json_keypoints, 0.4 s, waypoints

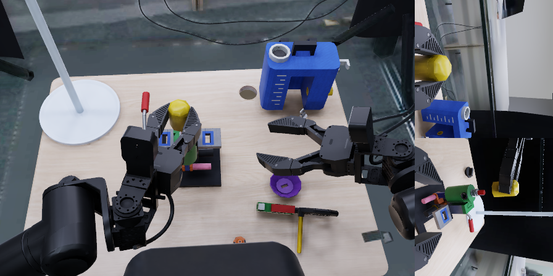R 458 -141 186, 39 85 -34, 91 -42 0, 73. L 483 28 264, 93 -26 -25, -27 -96 -1, 38. Camera 19 0 906, 54 -3 -84, -5 -100 0
{"right": {"points": [411.0, -244.0, 227.3, 415.9, -122.0, 186.5, 500.2, -160.8, 186.1]}, "left": {"points": [371.1, 58.9, 293.7, 475.4, 0.2, 263.5, 491.0, 56.0, 264.3]}}

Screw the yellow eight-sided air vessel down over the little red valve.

{"right": {"points": [410.9, -243.8, 227.2, 415.1, -121.6, 186.5, 500.9, -161.0, 186.2]}, "left": {"points": [374.9, 54.5, 279.1, 483.9, 13.5, 248.5, 489.4, 32.7, 248.7]}}
